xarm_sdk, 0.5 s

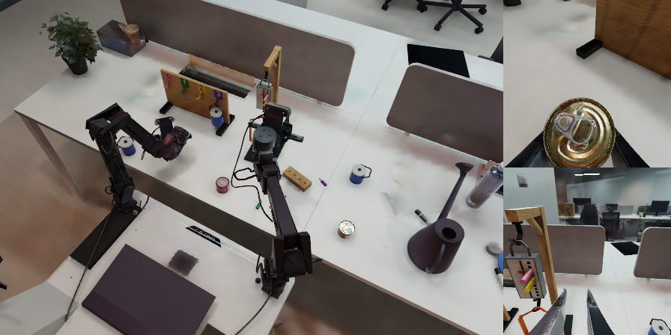R 365 -129 371, 99 11 -2, 11 -99 1, 20. L 328 353 56, 62 65 -45, 72 -69 -1, 52. Camera -399 -448 1189, 53 30 -80, 49 -87 0
right.set_servo_cartesian([365.4, -129.5, 371.2, 155.9, -88.9, 30.6])
right.set_gripper_position(190)
left.set_servo_cartesian([328.3, 352.7, 56.0, -178.8, -63.5, 45.0])
left.set_gripper_position(503)

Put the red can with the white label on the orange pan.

right.set_servo_cartesian([365.3, -129.6, 371.0, 156.3, -88.8, 30.2])
right.set_gripper_position(192)
left.set_servo_cartesian([335.9, 289.1, 69.2, -178.6, -64.3, 41.5])
left.set_gripper_position(101)
